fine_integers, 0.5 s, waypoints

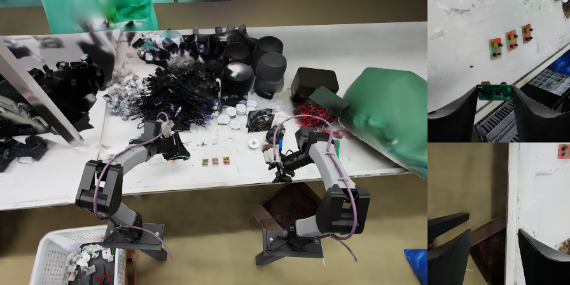R 217 -215 154, -10 69 -71, 99 16 2, 54. L 318 144 98, 42 -63 -65, -6 -74 67, 40. Camera -173 14 1003, 53 0 -85, 4 -100 2
21720,-21543,15377,-15977,-18957,-6716,5422,31832,14360,9835,23426,1317,5414,4021

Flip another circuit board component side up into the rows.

21822,-21287,15356,-15974,-18745,-6813,5410,30344,12150,12347,21214,-4294,8169,2747
